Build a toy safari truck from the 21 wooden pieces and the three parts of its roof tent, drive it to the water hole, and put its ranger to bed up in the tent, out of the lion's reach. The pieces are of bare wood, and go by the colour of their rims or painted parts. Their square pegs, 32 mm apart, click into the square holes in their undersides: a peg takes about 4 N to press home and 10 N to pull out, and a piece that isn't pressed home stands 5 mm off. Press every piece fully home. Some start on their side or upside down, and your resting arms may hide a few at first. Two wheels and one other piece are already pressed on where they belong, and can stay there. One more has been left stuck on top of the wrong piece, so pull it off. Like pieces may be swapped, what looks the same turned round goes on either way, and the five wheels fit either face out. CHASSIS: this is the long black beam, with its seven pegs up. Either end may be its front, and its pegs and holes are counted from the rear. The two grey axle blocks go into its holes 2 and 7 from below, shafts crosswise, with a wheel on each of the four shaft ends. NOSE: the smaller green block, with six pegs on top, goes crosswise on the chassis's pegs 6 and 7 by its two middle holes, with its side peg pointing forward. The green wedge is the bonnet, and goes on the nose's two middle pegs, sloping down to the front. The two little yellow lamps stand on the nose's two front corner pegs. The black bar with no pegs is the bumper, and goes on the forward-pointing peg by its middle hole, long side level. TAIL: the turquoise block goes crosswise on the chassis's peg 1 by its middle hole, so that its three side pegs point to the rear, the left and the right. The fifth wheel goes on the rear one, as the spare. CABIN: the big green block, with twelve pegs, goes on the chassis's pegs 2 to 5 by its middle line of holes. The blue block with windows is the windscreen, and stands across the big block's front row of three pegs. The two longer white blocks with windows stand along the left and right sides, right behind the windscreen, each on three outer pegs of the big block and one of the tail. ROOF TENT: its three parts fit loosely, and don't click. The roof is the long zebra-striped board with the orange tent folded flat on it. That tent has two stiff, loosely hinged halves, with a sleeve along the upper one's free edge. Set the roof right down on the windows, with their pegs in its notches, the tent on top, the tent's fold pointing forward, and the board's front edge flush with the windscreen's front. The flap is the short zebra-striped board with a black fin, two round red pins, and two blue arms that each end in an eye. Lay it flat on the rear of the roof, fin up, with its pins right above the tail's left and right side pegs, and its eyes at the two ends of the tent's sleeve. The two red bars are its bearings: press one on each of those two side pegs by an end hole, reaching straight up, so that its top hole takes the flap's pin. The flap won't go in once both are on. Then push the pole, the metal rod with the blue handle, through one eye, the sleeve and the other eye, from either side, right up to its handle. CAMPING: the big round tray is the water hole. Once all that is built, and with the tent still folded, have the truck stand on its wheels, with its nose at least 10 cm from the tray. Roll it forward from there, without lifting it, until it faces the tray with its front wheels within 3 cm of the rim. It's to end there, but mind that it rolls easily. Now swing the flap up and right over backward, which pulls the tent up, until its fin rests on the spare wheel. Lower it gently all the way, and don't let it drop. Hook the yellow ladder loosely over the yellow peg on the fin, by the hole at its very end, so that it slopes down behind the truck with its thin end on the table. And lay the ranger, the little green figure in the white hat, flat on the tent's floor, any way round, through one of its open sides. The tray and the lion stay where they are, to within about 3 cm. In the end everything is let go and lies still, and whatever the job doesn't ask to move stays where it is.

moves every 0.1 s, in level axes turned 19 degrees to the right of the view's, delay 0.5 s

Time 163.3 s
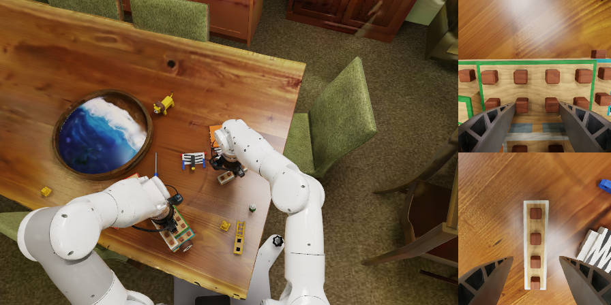C546 R547722497500600499426500567050e604613454 L508710428501600499582499443045e497569387

hold
L500503499
L500507497499500500490
L501509495
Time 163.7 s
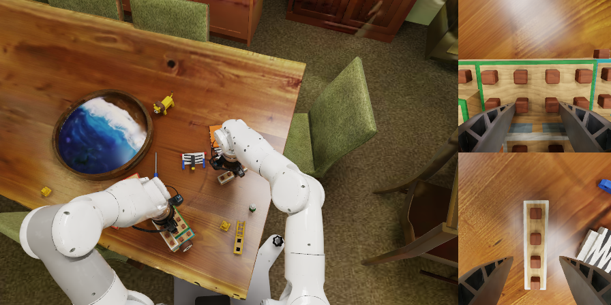C546 R547722497500600499426500567050e604613454 L508711428501600499582499443045e497570389

L501511494498500499490
L501508494
L500504495
L500504495
L500504495
L500504495
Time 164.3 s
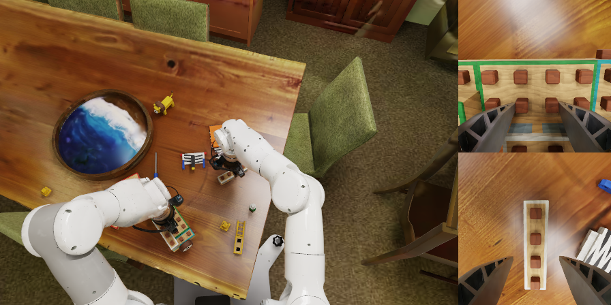C546 R547722497500600499426500567050e604613454 L508714428501600499582499443045e497570390

L500504495
L500504495
L500504495
L500502498
L500500501500500500490
R500508500501500499500
R501516500
R501524499
R502526501
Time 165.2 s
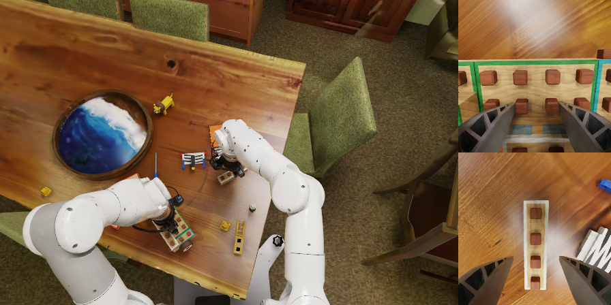C546 R547722497500600499426500567050e604613454 L508714428501600499583498444045e497571390

R501522500
R501516501
R500508501501500500469
R500503500501500500469
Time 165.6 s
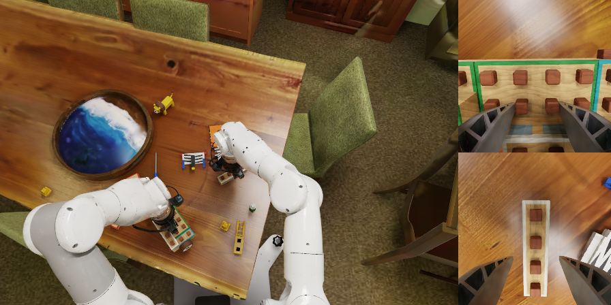C546 R547727497500600500426500567050e603616454 L508714428501600499583498444045e497571390

R500500500500500500483
R500500501500500500488
R500500501500500500488
R500500499500500500488
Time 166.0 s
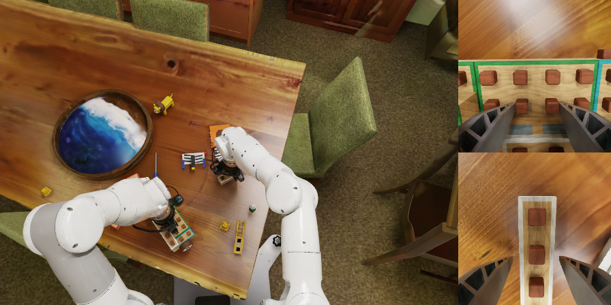C546 R547734497500600500426500567036e602620454 L508714428501600499583498444045e497571390

hold
hold
hold
hold
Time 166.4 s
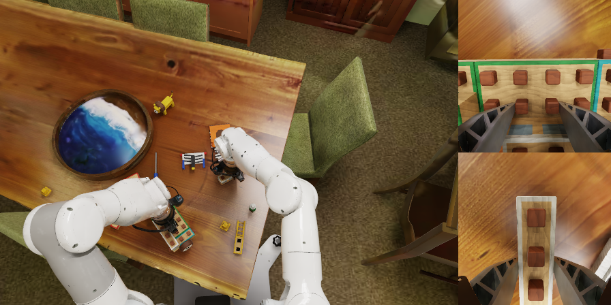C546 R547734497500600501426500567031e602620454 L508714428501600499583498444045e497571390

R500492501 L500500500500500500514
R500484501 L500500500500500500510
R497472493500490500490 L500491500500500500506
R493465483499481500490 L500483500
R484464464499471499490 L491470498500496500495
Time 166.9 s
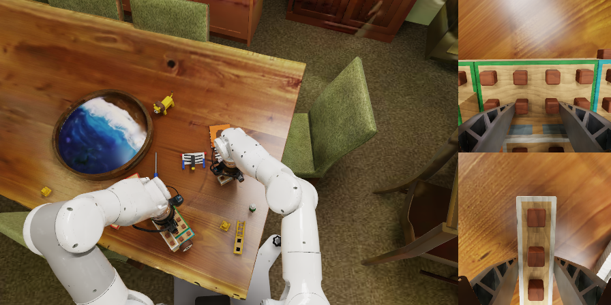C546 R547734496500600501426500567031e602619454 L508714428501600499583498444045e497571390

R479466450500464499490 L483460497500493500495
R476471440499463500490 L457474496500488500500
R476474440499464500490 L437492494500485500500
R476477439499464499490 L427507491500484501500
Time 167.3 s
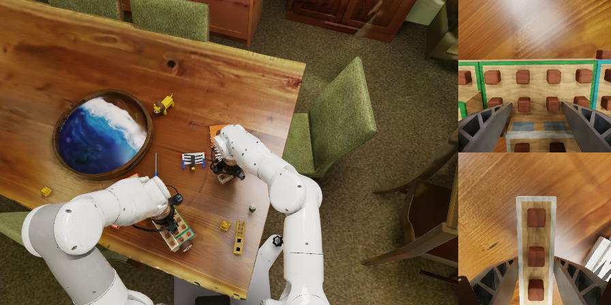C546 R546722492501600501415500552031e603610453 L507708428501600499583498445054e497568385

R475478438499465499490 L428514493500485501500
R475481438499464500490 L430520491499486500500
R474483438499463500490 L430522492500487500500
R475489439499462500490e476487481 L431525491500488500500
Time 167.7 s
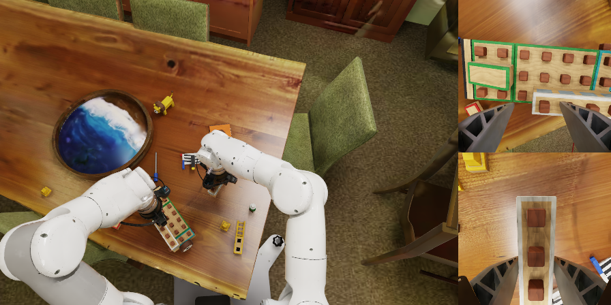C546 R538711473501600501400501509031e602599450 L492700427501600499590498457050e494566378

R475493440499460500490e474492481 L431527491500488500500
R484502457500467499490 L435527492500489501500
R490510472500474500490 L438527492499490501500
R497514488499486500490 L456520494499494500500
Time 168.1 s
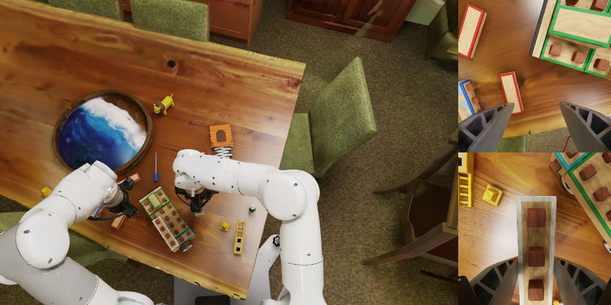C546 R528703448502600500410501457031e596591444 L464707424501600500597499475050e483574377

R499515493499496500490 L470514497500496501500e489522501
R500509499 L487506500e493511498
R500503499 L497502498
hold
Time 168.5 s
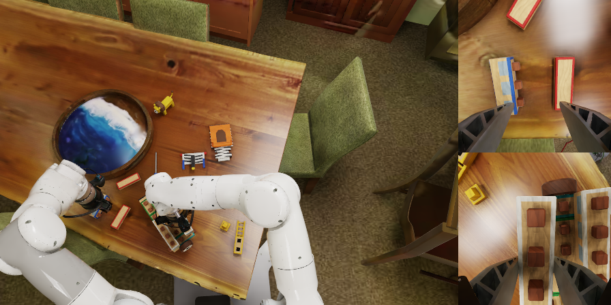C546 R520703431501600501440502420031e588590439 L437718421501600500600499490050e475586379

hold
L499500498
hold
hold
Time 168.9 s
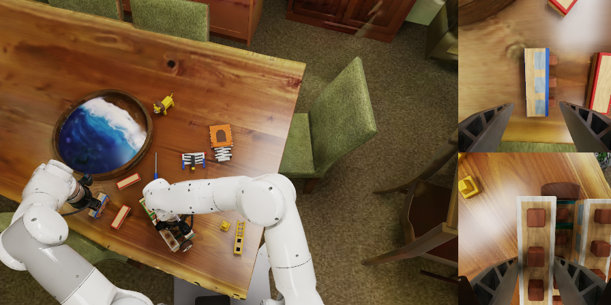C546 R520707430501600500443501418031e587593439 L430722421500600500600500494050e471593381

hold
hold
R500503500
R500506501502499500490
R500504501
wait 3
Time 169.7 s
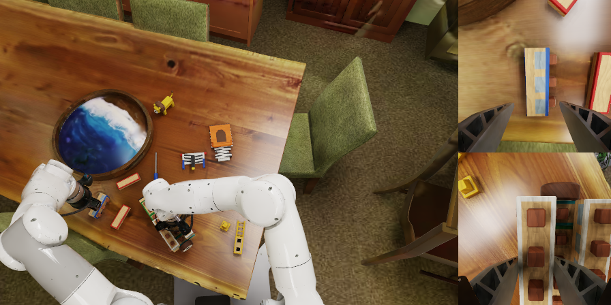C546 R520707430501600500443501418031e587593439 L430722420500600500600500494050e471594381

hold
hold
R500501500
R500503500
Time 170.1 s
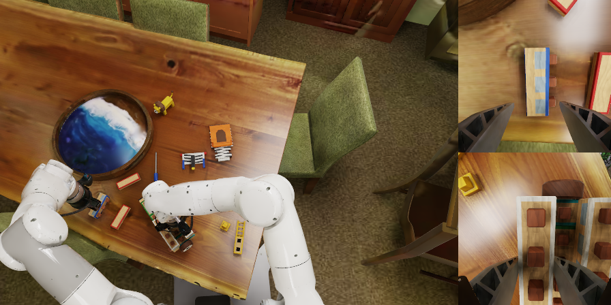C546 R520708430501600502444502417031e586594439 L430722420500600500600500494050e471594381

R500505500
R500506500e501510506
R500504500e502509506
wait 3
R501503500
R503507499500500499490
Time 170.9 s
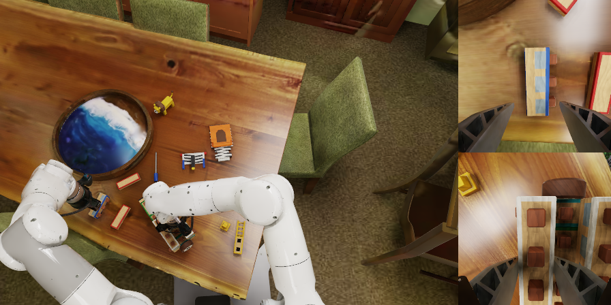C546 R520710430502600502444503417031e586595440 L430722420500600500600500494050e471594381

R503506499
R505509498
R507512498499500498490
R508511497
R508508497e500509504
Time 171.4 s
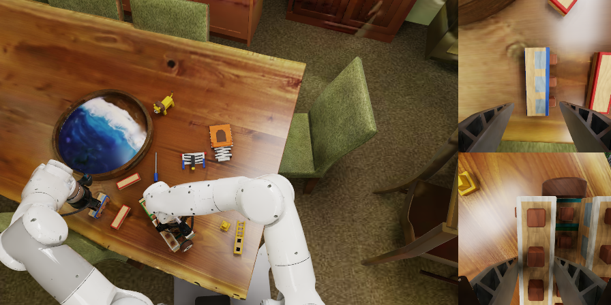C546 R520711430501600502444502417031e586596441 L430722420500600500600500494050e471594381

R507507497e500509503
R500500500500500500490
R500500500
hold
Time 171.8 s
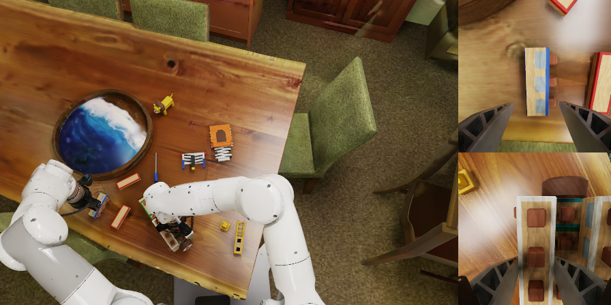C546 R520712430501600502443502418031e586598441 L430722420500600500600500494050e471594381

hold
hold
hold
hold
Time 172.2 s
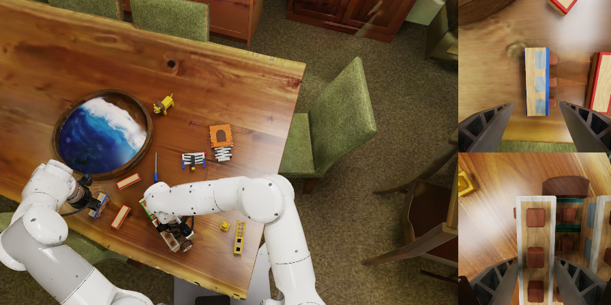C546 R520712430501600502443502418031e586598442 L430722420500600500600500494050e471594381

L501508500
L501516499
L502524499
L501526500
L501522500
Re502506504 L501515501
Re502506504 L500507502500500500469
L500502502500500500469
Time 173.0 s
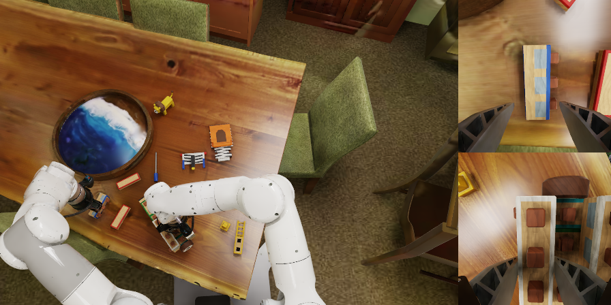C546 R520712430501600502443502418031e587599442 L430729420500600499600500494050e470598382

L501500502500500500482
L502500502500500500488
L501500502501500500488
L501500502501501500488
